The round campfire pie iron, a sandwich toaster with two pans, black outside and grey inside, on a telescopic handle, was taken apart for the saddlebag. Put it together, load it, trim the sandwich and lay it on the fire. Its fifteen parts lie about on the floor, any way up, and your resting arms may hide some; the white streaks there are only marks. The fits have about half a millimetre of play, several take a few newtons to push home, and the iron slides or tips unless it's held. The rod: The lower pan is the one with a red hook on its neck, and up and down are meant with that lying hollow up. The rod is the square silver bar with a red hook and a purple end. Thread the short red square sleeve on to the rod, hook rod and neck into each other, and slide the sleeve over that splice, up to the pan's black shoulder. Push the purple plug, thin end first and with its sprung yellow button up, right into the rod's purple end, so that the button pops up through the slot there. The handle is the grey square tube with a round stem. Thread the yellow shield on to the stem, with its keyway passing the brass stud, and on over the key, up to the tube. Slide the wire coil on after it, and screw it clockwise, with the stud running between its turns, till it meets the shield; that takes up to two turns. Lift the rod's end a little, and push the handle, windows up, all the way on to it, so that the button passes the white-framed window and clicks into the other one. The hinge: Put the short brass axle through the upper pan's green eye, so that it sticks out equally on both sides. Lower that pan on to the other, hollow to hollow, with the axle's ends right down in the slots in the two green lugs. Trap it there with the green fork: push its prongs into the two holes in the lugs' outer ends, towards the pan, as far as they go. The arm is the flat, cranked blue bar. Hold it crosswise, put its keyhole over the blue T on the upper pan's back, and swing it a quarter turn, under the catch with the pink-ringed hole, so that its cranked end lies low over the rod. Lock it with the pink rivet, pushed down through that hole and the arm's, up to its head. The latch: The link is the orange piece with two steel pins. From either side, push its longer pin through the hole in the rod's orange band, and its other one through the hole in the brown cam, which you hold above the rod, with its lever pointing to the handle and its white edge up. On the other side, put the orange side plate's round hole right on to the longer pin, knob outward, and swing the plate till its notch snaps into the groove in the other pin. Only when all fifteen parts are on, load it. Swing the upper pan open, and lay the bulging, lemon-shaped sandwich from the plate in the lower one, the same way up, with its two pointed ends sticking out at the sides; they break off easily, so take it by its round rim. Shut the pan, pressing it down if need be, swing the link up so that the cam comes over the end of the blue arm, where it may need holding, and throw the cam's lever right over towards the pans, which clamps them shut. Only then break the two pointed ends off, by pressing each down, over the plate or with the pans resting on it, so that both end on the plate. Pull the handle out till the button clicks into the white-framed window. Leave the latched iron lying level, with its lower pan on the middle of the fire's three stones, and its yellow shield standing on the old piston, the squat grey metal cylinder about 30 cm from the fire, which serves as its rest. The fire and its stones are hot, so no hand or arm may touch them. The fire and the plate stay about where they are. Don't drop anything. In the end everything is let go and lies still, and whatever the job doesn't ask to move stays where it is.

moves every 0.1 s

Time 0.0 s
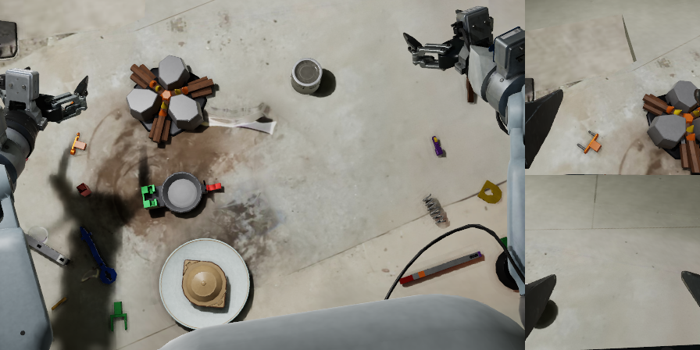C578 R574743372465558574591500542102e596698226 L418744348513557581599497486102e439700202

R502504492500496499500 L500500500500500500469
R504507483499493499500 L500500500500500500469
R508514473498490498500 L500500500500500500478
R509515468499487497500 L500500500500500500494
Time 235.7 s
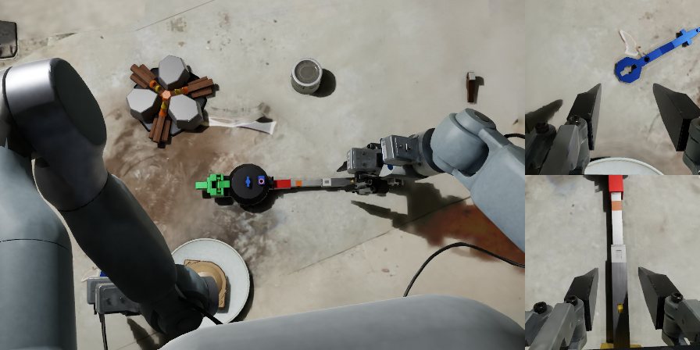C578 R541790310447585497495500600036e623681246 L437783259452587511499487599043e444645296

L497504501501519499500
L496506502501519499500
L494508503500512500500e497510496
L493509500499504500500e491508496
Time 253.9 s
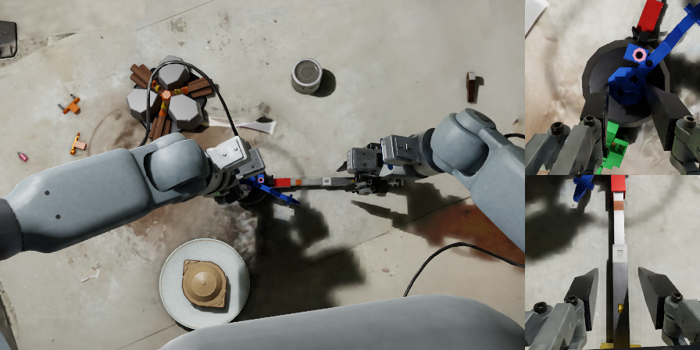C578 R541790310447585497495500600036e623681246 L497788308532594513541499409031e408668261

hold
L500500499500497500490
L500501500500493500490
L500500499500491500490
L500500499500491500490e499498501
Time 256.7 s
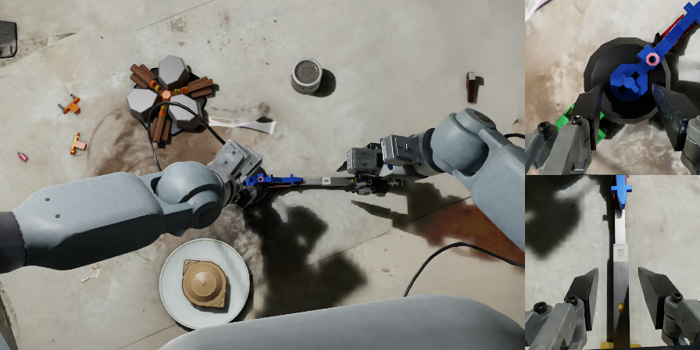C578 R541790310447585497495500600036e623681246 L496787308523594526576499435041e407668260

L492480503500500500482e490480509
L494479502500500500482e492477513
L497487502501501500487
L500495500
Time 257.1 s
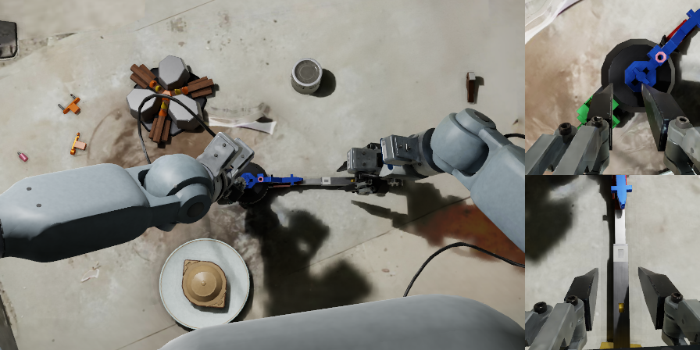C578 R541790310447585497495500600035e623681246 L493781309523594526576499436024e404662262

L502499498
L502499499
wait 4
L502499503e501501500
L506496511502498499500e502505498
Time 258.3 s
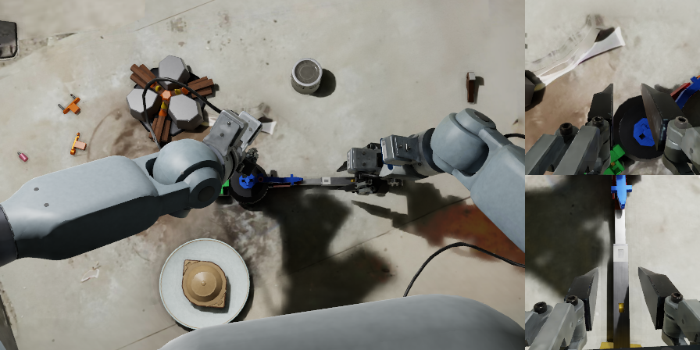C578 R541790310447585497495500600035e623681246 L499774325526588539584499446023e407668258

L502479555508483493500e510524483
L494478558508480492500e511525481
L479480558508478493500e512526478
L464484554507476494500e513526475
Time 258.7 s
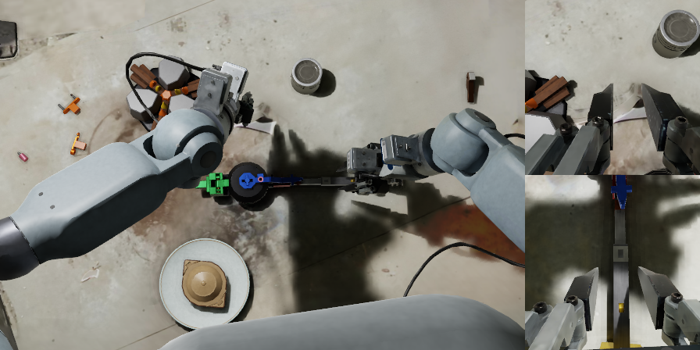C578 R541790310447585497495500600035e623681246 L493765349520580557596496472023e411678251

L450490547505473494500e513525473
L438496539503472495500e514524471
L427503528502472496500e514522470
L419510515501472497500e513520469
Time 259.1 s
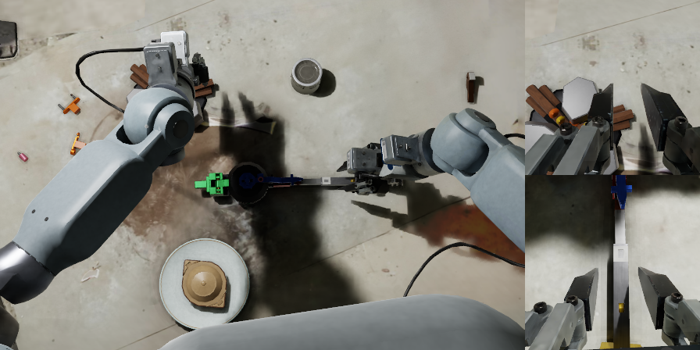C578 R541790310447585497495500600036e623681246 L466762363500575566599490511023e417687239

L414517502499473498500e513517470
L417520491497474499500e512515472
L421522483497476500500e511512475
L432521479497480500500e510510477
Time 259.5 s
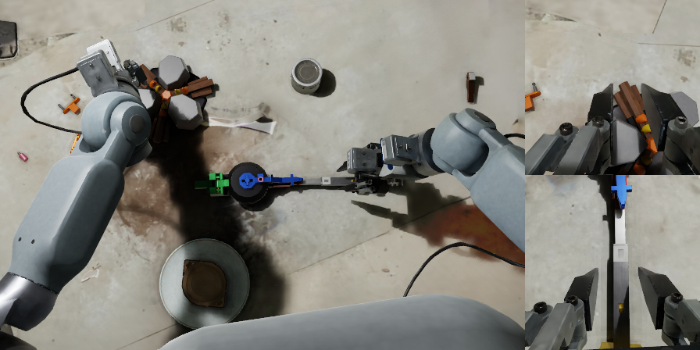C578 R541790310447585497495500600035e623681246 L434769359478577560589490545023e422693229

L443520476496484500500e508508480
L458516479497488500500e506505486
L475511486498493500500e504503491
L491506494499497500500e502502496
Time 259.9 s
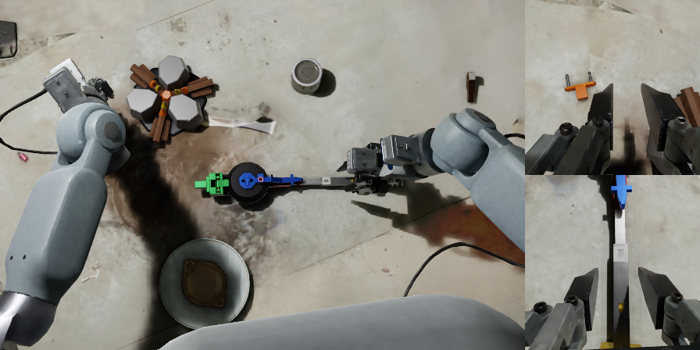C578 R541790310447585497495500600035e623681246 L419774351470579554581492557023e424695224

L498502498
L500502499
L500502499
L500502499
L500502499
L500502499
hold
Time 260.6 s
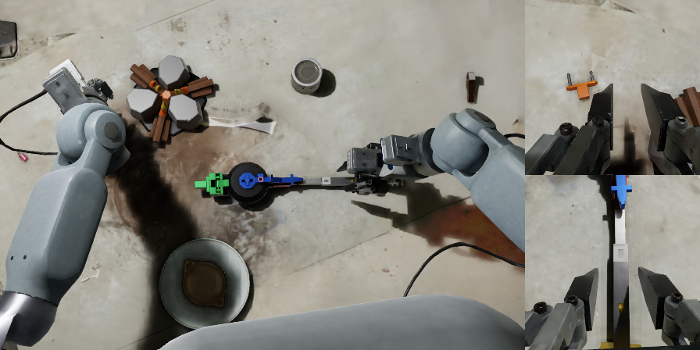C578 R541790310447585497495500600035e623681246 L419774351470579553581492558023e425695223

hold
L489505493500497500500e502501495
L463517475498489500500e506504485
L434532450495481501500e510506474
L419539431493478502500e512507468
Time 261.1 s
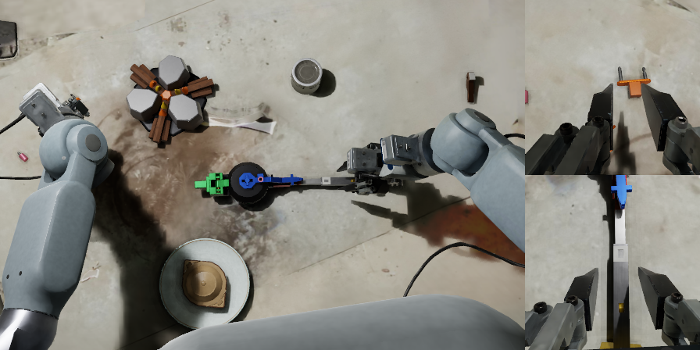C578 R541790310447585497495500600035e623681246 L401782338460580544569495572023e427697217

L425537426493479502500e511505468
L449525444495485501500e507503478
L480511474498494500500e503501490
L496502495
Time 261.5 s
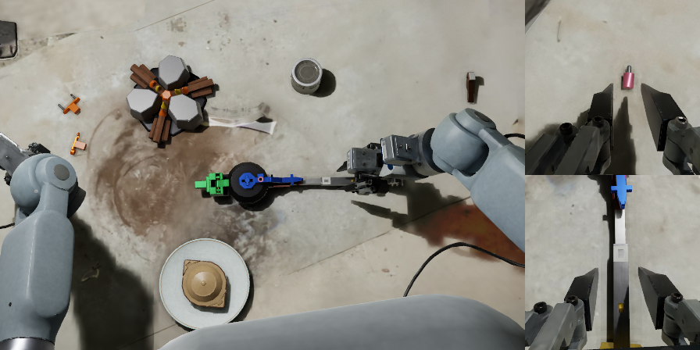C578 R541790310447585497495500600035e623681246 L385791319453582532556500583023e430698209

hold
hold
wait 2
L500507502500505500500
L500514502500509500500
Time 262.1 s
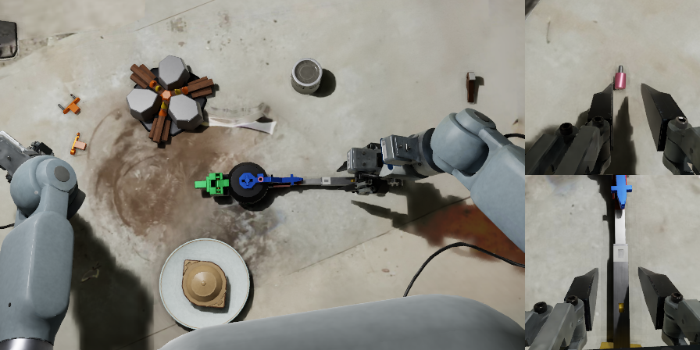C578 R541790310447585497495500600035e623681246 L386792320455582536560498580023e430698209

L497513497499506501500
L495511498
L496509502
L495508502
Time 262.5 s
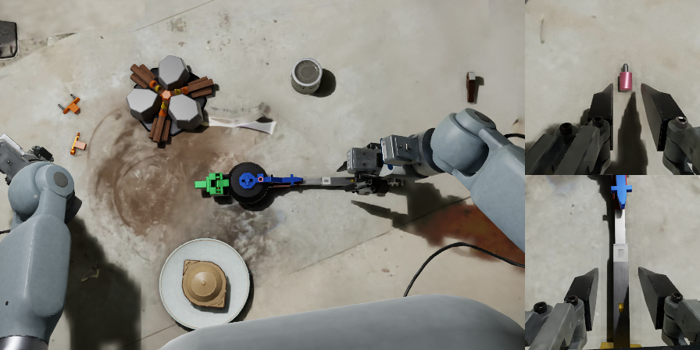C578 R541790310447585497495500600035e623681246 L384797320456582537563500578023e428697210

L497507502
L497507502
L497506503
L497504502
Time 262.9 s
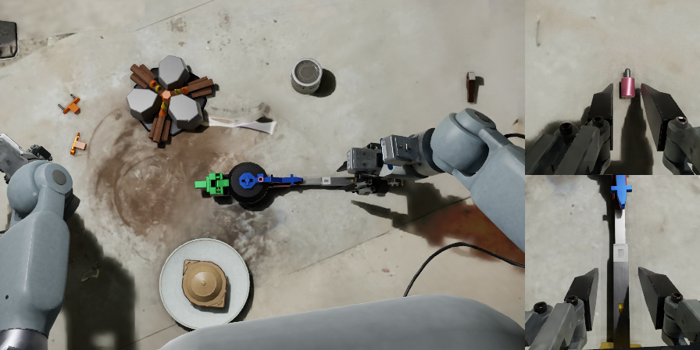C578 R541790310447585497495500600035e623681246 L383799321456582536563500578023e428697212

L499504501
L501504500
L501503500499500500477
L501501500499500500477
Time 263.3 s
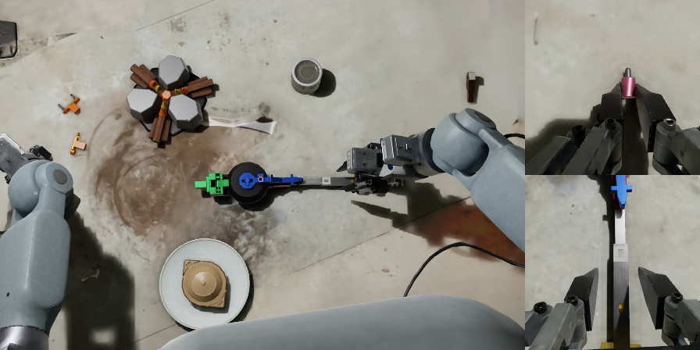C578 R541790310447585497495500600035e623681246 L383800321455582536563500578012e428697213

L500500500500501500488
L501501500500501499491
L500500499500500500491
L499500499500500500491
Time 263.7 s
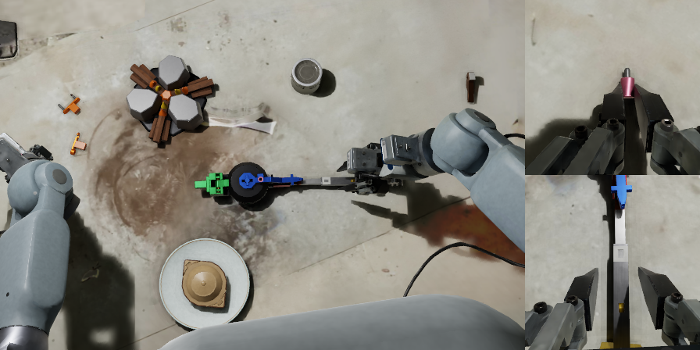C578 R541790310447585497495500600035e623681246 L383800322456582537563499577011e428697213

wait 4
L502494500
L504487501
L506481504
L506478504
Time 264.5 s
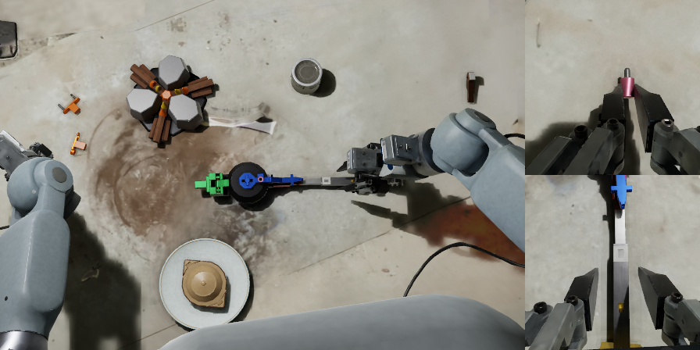C578 R541790310447585497495500600035e623681246 L385795321456582536563500578011e428697211

L506480504
L505482504
L503489503
L501495502
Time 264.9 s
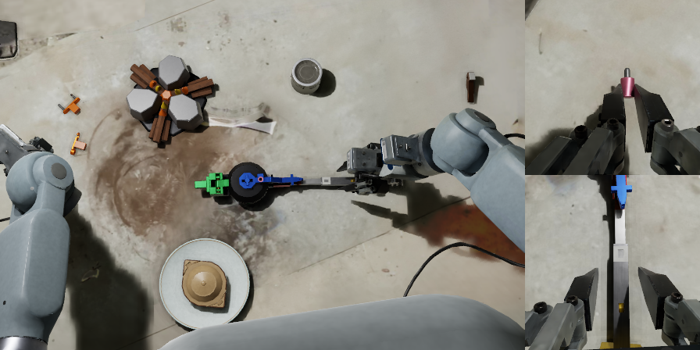C578 R541790310447585497495500600035e623681246 L387790323456582537563499577011e428697210

hold
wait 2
L501498503500501501490e500500502
L505496510500504502490e499500504
L512493520501509505490e499500506
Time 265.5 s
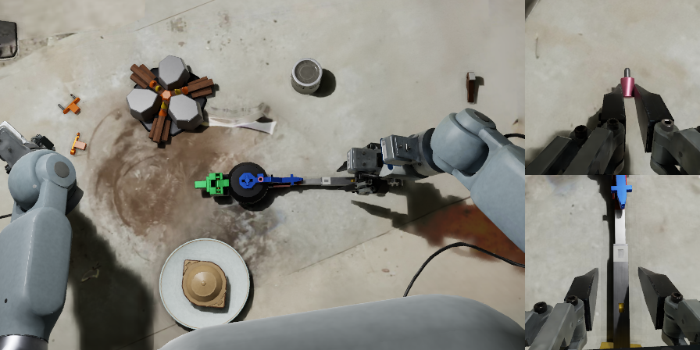C578 R541790310447585497495500600035e623681246 L388788325455581538566501575011e428697211

L519489530503514507490e499500508
L528487536503518508490e498499510
L535484541503522510490e498499513
L544482546503526512490e498499515
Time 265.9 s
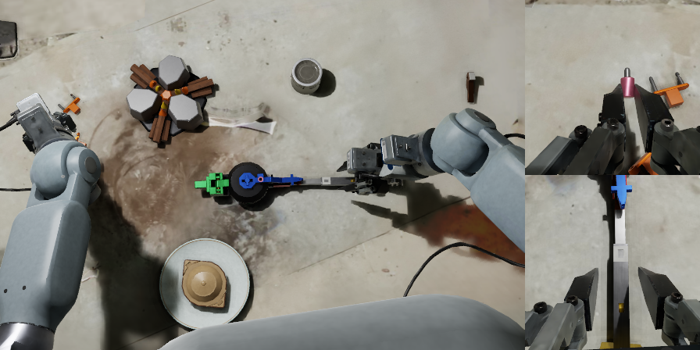C578 R541790310447585497495500600035e623681246 L397783339457574552582508557011e427697214

L554481545503528513491e497498516
L562481543503530514491e497498517
L569483539503532515491e497497518
L574484534503533516491e497497519
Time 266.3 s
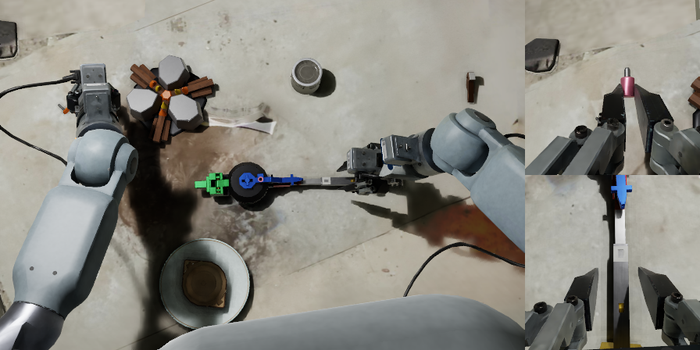C578 R541790310447585497495500600035e623681246 L424774360472562573595529512010e425696222

L576488525501534518491e497496519
L576493516500533518491e496495520
L574496509501532518491e496495520
L570500502500532520491e497495519
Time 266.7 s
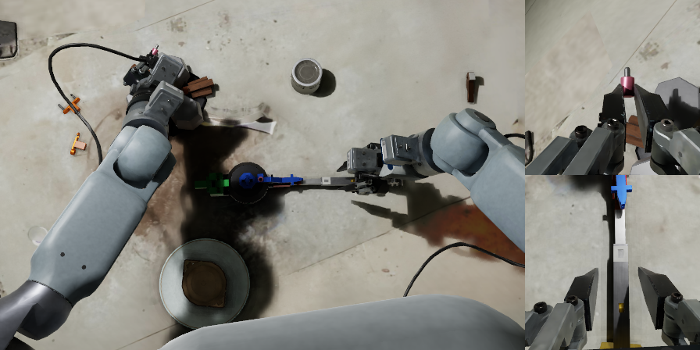C578 R541790310447585497495500600035e623681246 L455771367494557582578554468010e424694229

L563505494499530520491e497495518
L554507491500528519491e497494517
L545510487500525519491e497494515
L536511486500522518491e497494514
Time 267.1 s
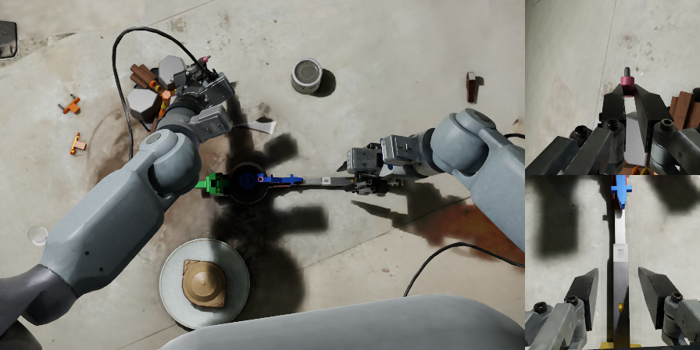C578 R541790310447585497495500600035e623681246 L477774364510559580541571443010e422692235

L529511486499519516491e498495513
L520510488500516514491e498495511
L514508490501513512491e498496509
L509507492500509509491e499497507
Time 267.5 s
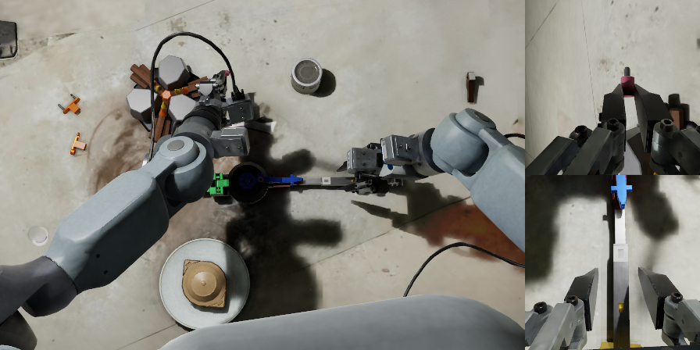C578 R541790310447585497495500600035e623681246 L485777360515562577516576437010e421690239

L504505496500505505491e500498504
Le500499502
hold
hold
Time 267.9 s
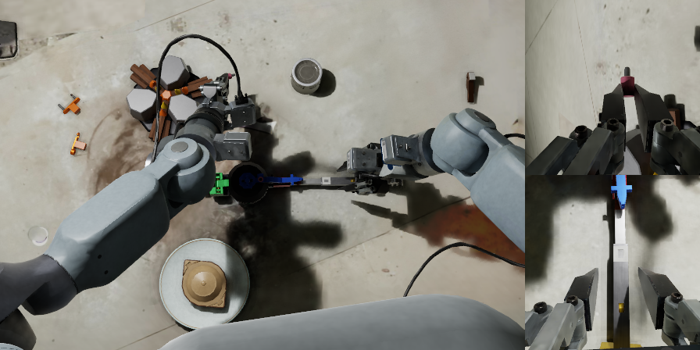C578 R541790310447585497495500600035e623681246 L486778359515562577510576436010e421690240

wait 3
L503500499500501501491e500499502
L510499496500505504491e500498504
L518499492501510507491e499497507
L528498488503515510491e499495511
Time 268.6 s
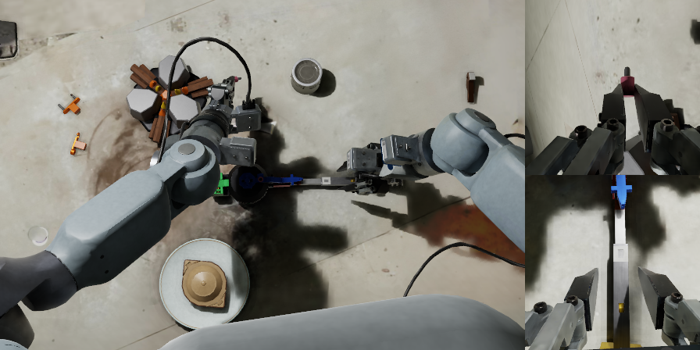C578 R541790310447585497495500600035e623681246 L491778357518563575496577436010e421689243

L533499482504519514491e498493514
L535500477505522516491e498491517
L535500474506525518491e498490519
L531502470508526521491e498488520
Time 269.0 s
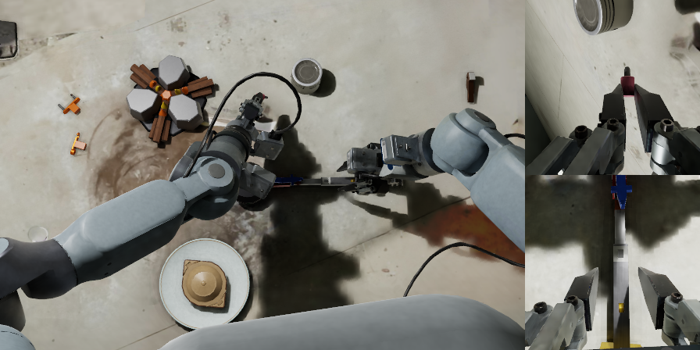C578 R541790310447585497495500600035e623681246 L504779348526564573456575450010e419685249

L526504467509527522491e497486521
L521505464510528523491e497485522
L515504465511528523491e497483522
L508504465512528523491e497482522
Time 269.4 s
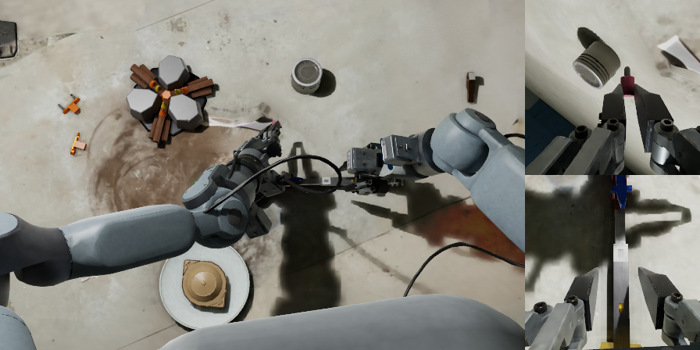C578 R541790310447585497495500600035e623681246 L511781335532564570418556487010e418679258

L502503465513527522491e497482521
L497502466514526520491e497481520
L493501468514524518491e498481519
L490500471513522516491e498482517
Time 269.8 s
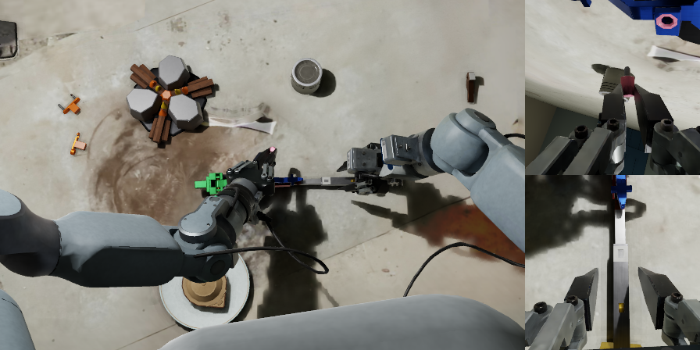C578 R541790310447585497495500600035e623681246 L509781322539561569408527528010e417671266

L490498472511520514491e498483515
L490497475510518512491e498484513
L490497478508516509491e499486511
L490498481506512507491e499488509
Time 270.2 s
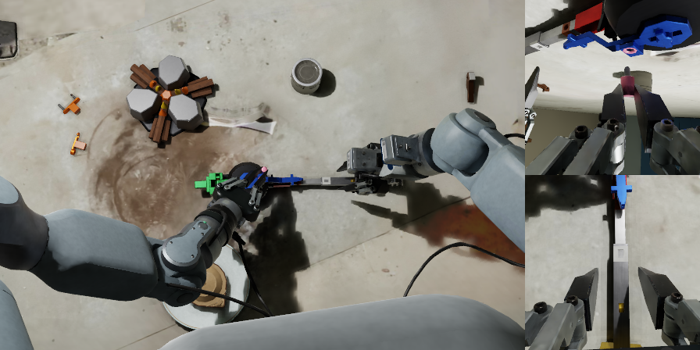C578 R541790310447585497495500600035e623681246 L505780313546558567415506553010e416665271

L492497486505509505491e499492506
L498498490503505502491e500496504
L499499496e500498502
L502499498
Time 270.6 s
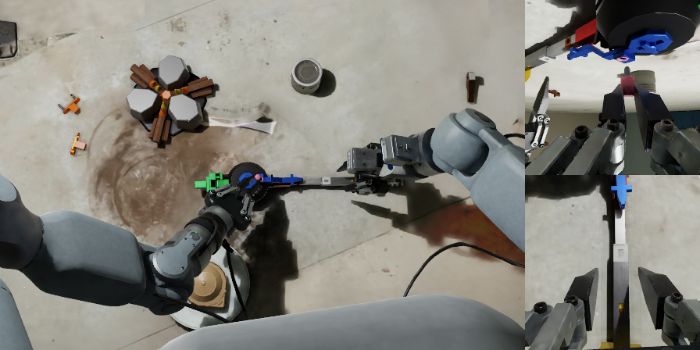C578 R541790310447585497495500600035e623681246 L503780310547558566419500558010e415663272

L504498500
L504498499
L504499499
L504499499
L504499499
L504499499
L504499499
L502499499
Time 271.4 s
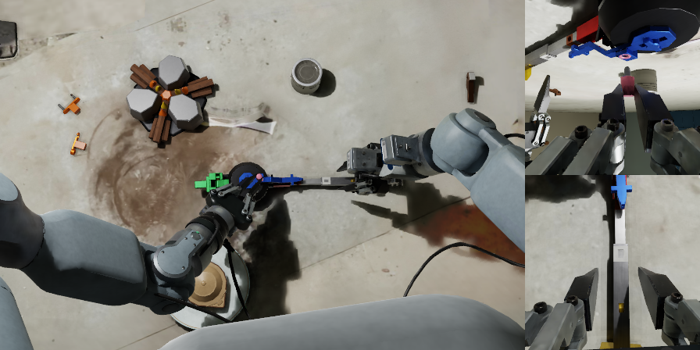C578 R541790310447585497495500600035e623681246 L504780310548558566419500558010e416663273

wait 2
L502502500
L502505501499501499491
L501505502e491507487
L498502503e490506487
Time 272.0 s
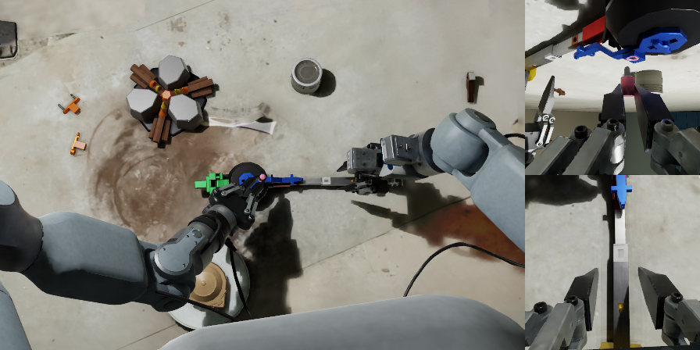C578 R541790310447585497495500600035e623681246 L505781310550557565420502560011e415665271

L496502501
hold
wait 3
L499502501
L498504501
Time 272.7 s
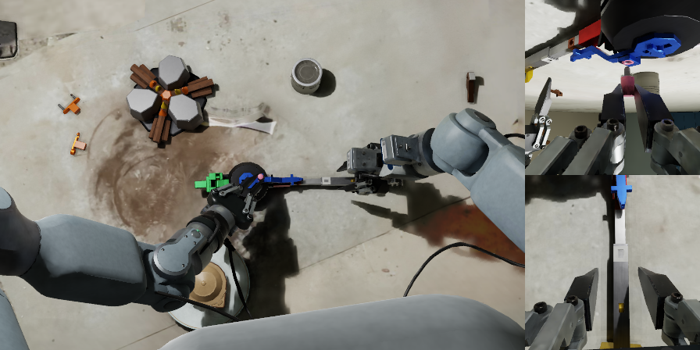C578 R541790310447585497495500600035e623681246 L504782310549558565419502559011e414666269

L499504500e494507489
L500504500e493508487
L498504501
L499504501
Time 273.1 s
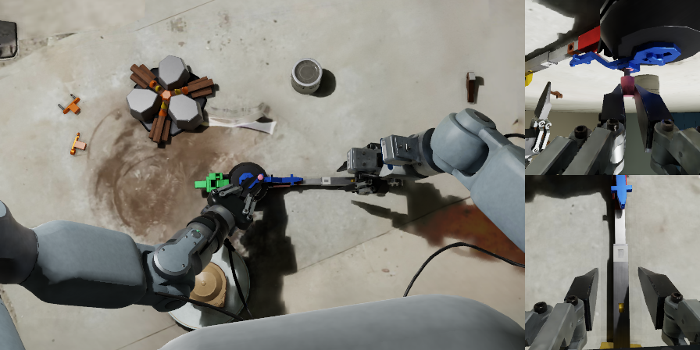C578 R541790310447585497495500600035e623681246 L504783311549558565419502559011e412668266

L500502500
Le497503494
Le497503494
hold
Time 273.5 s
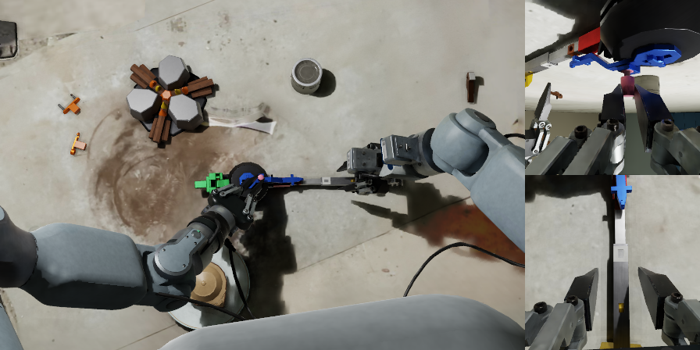C578 R541790310447585497495500600035e623681246 L504783311549558565419502559011e412669264

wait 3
L499502500
L499504500
L500505500
L501505501e498507491
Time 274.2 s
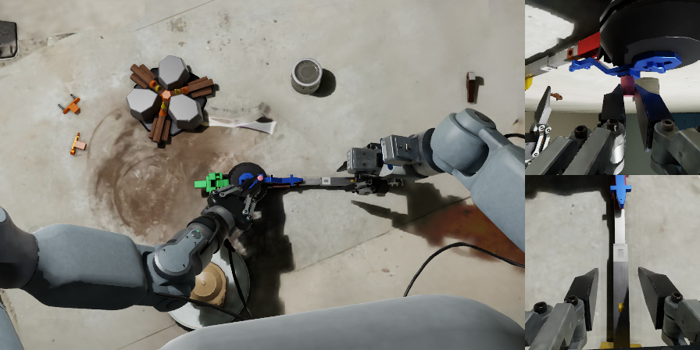C578 R541790310447585497495500600035e623681246 L504784311549557565420502559011e412669264

L501503501e497506491
L498502499
L498502499
L498502499
L498502499
L498502499
L498502499
L498502499
L498502499
L498502499
L498502499
L498502499
L498502499
L499501499
L500501500
L500501500500499501514
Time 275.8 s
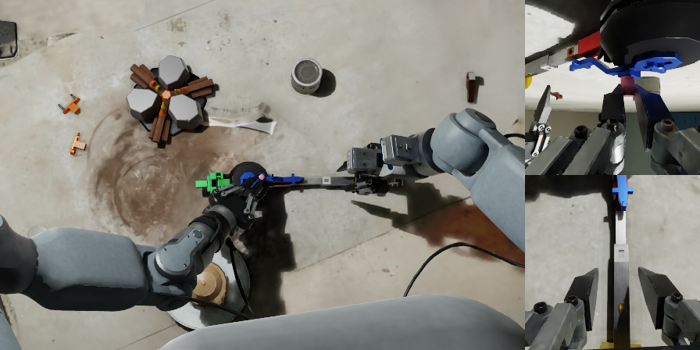C578 R541790310447585497495500600035e623681246 L505785311549557566419502559011e411670262

L499501500500499501514
L500500499500500500511
L502498500
L502498500
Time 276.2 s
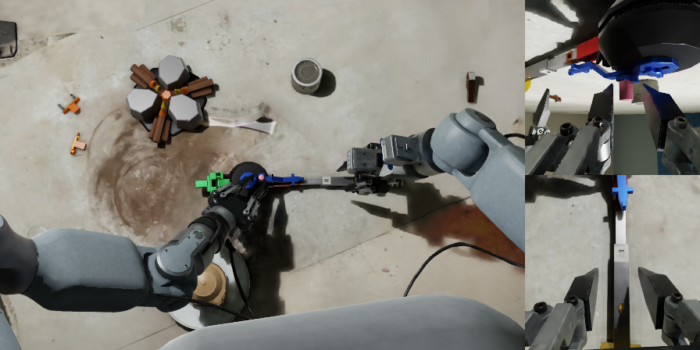C578 R541790310447585497495500600035e623681246 L504785311548558566419501559023e411670262

L502498501
L502498501
L502488501
L501477501
L493473505498496502500e483484498
L485474508495492505500e483483498
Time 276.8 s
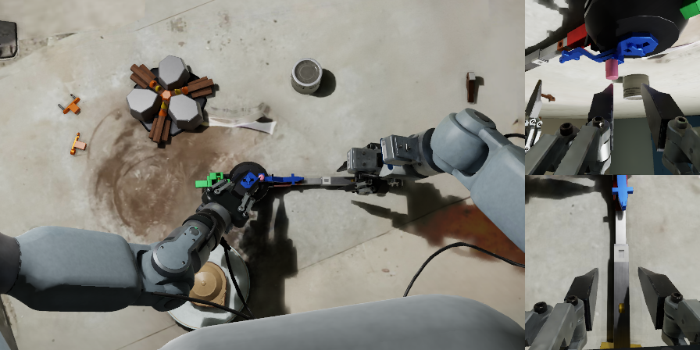C578 R541790310447585497495500600035e623681246 L501780311545561566418499557023e407667261

L481476512494488507500
L480478514494487508500
L479480513494488507500
L476481515494487507500
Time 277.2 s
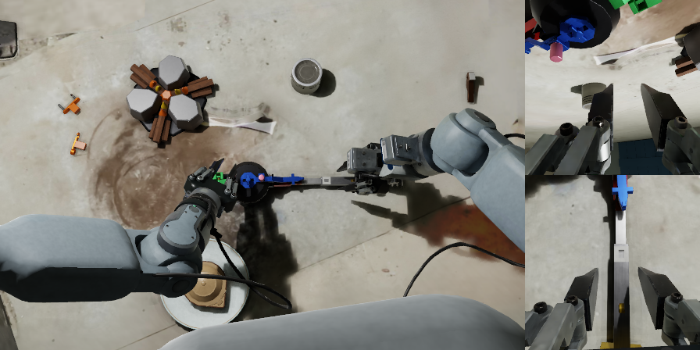C578 R541790310447585497495500600035e623681246 L487773316520574564408492538023e403660262

L474483516493486507500
L476483516493486506500
L487488512497492503500
L487489512498492503500
